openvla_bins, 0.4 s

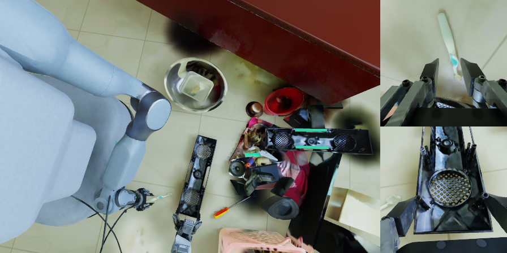R -3 379 889, 17 -53 83, 97 26 -3, 86. L -180 351 907, 32 35 88, -6 -92 39, 30. Camera 1002, 0 -19 -98

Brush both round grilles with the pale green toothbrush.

128 128 128 128 128 128 176 126 131 136 128 128 128 72
